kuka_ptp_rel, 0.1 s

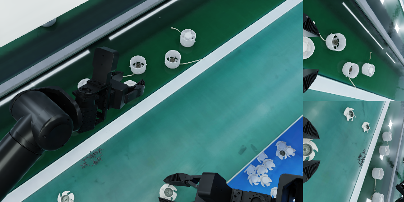R joints -1 -59 44 -144 -34 38 5, 252 -10 56, 30 76 -59, 92 -39 -3, 39. L joints -40 36 -46 -102 67 47 21, 567 58 72, 65 -44 -62, -51 -86 7, 60. Camera 148 37 768, 45 -4 -89, -9 -100 0

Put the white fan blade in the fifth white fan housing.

R: PTP_REL {A1 0.21, A2 -0.17, A3 -1.98, A4 3.70, A5 -1.33, A6 -7.37, A7 4.49}
R: GRIP(31.9)
L: PTP_REL {A1 2.85, A2 1.12, A3 3.12, A4 -0.53, A5 4.04, A6 -2.74, A7 -1.85}
L: GRIP(61.1)
